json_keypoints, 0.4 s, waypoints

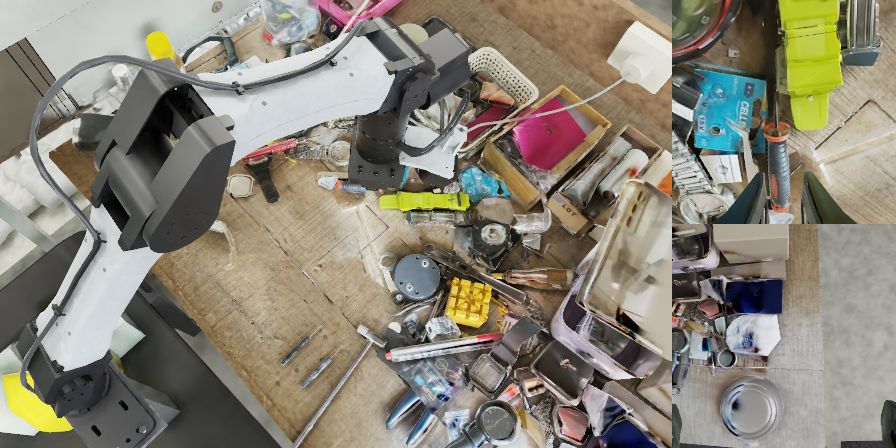R 271 -316 313, 46 1 -89, -1 -100 -2, 98. L 442 211 46, -1 1 -100, -79 -62 0, 19. Camera 151 -11 759, 27 27 -92, 70 -71 0
{"right": {"points": [215.9, -317.5, 419.5, 271.2, -256.6, 314.0, 270.5, -374.8, 311.7]}, "left": {"points": [443.5, 209.6, 165.8, 426.3, 198.7, 45.9, 457.4, 223.0, 45.8]}}

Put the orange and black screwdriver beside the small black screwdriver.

{"right": {"points": [215.8, -317.5, 419.6, 271.1, -256.6, 314.1, 270.4, -374.8, 311.7]}, "left": {"points": [443.2, 210.9, 135.3, 426.3, 199.5, 15.3, 458.0, 224.6, 15.3]}}
